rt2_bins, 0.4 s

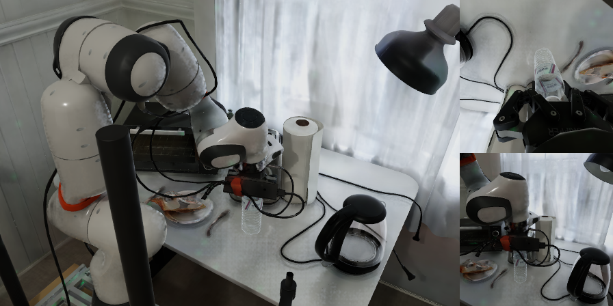R 462 -96 159, 33 11 -94, -31 95 0, 62. Camera -408 -518 923, 73 42 -54, 50 -87 0

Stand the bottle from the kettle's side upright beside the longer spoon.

0 127 128 115 128 128 127 192
